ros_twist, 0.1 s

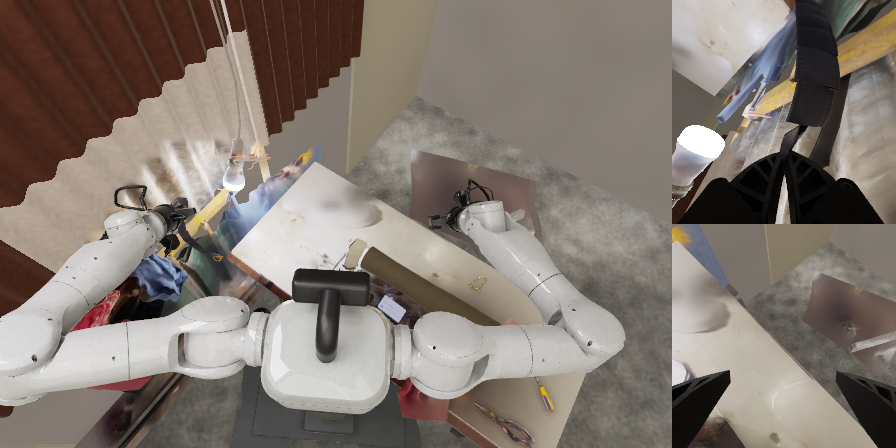R 458 -318 213, 52 14 -84, 25 -97 -1, 89. L 378 440 306, 69 -3 -72, -21 95 -24, 7. Camera -153 -18 1274, 47 3 -88, 8 -100 1

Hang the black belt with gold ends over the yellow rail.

right_twist: {linear: {x: 0.000, y: 0.000, z: 0.000}, angular: {x: 0.00, y: 0.00, z: 0.00}}
right_gripper: {position: 0.089}
left_twist: {linear: {x: -0.006, y: 0.006, z: -0.057}, angular: {x: 0.00, y: 0.01, z: 0.04}}
left_gripper: {position: 0.000}
